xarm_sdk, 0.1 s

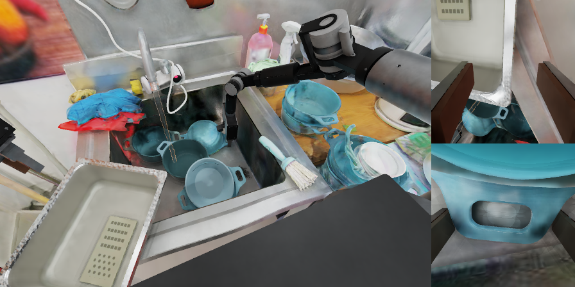R 676 -313 13, 0 -1 -100, 96 -27 0, 66. L 481 254 401, -20 -29 -94, 49 80 -35, 41. Base. Head -22 53. Camera 130 -22 772, 56 -23 -79, -37 -93 1
right.set_servo_cartesian([676.2, -312.6, 12.7, -180.0, 0.3, 74.2])
right.set_gripper_position(757)
left.set_servo_cartesian([481.2, 253.7, 400.8, -159.4, -1.0, 147.9])
left.set_gripper_position(470)
base.move(0.0, 0.0, 0.0)
head.move(-22.0, 52.9)

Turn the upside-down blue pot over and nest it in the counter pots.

right.set_servo_cartesian([669.7, -310.1, 12.8, -180.0, 0.3, 70.6])
right.set_gripper_position(297)
left.set_servo_cartesian([480.9, 253.6, 400.7, -159.4, -1.0, 148.0])
left.set_gripper_position(459)
base.move(0.0, 0.0, 0.1)
head.move(-21.8, 52.8)
